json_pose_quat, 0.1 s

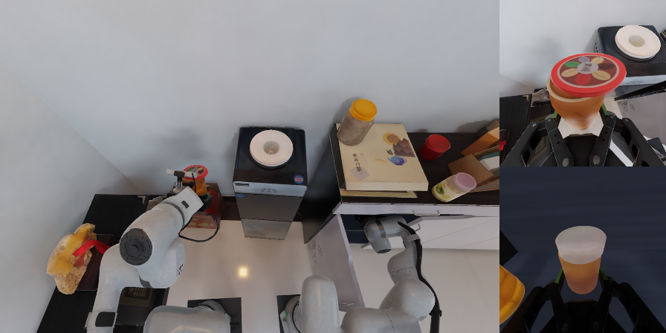R 569 -653 29, 96 0 -29, -1 -100 -2, 70. L 390 176 612, 66 -10 -75, -16 -99 0, 75. Camera 75 -20 1305, 51 1 -86, -4 -100 -4
{"right": {"position": [0.569, -0.653, 0.029], "rotation": [0.007, -0.802, 0.011, -0.598], "gripper": 0.070}, "left": {"position": [0.390, 0.176, 0.612], "rotation": [0.028, 0.932, -0.074, 0.354], "gripper": 0.075}}

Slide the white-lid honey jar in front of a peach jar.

{"right": {"position": [0.520, -0.642, 0.046], "rotation": [0.012, -0.807, -0.015, -0.591], "gripper": 0.029}, "left": {"gripper": 0.034}}
